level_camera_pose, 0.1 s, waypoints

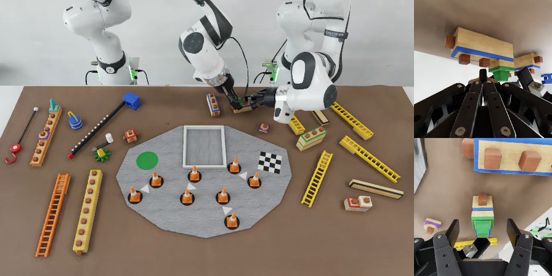R 142 835 790, 48 87 14, -27 -1 96, 71. L 185 828 800, -58 61 54, -69 0 -73, 0. Camera 890, 3 81 59, 100 -3 0
R535709448548587514473499596071 L546707450442561554431500427000

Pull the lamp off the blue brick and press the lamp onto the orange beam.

R536709447548587514471500596037 L546708450442560555431500427000
